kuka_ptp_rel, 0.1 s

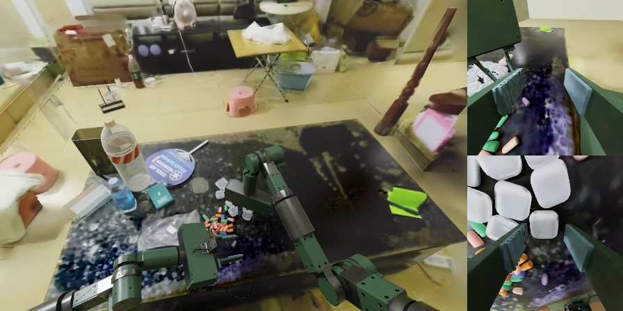R joints 131 -109 -106 -61 -3 105 49, 541 -48 22, 0 0 -100, -42 -91 0, 48. L joints -86 -69 155 -121 -11 35 6, 392 0 107, 30 -86 -42, -95 -33 0, 53. Torso joints 427. Base. Camera 139 -1 757, 69 0 -72, 0 -100 0

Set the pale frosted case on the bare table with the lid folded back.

R: GRIP(43.7)
L: GRIP(51.8)
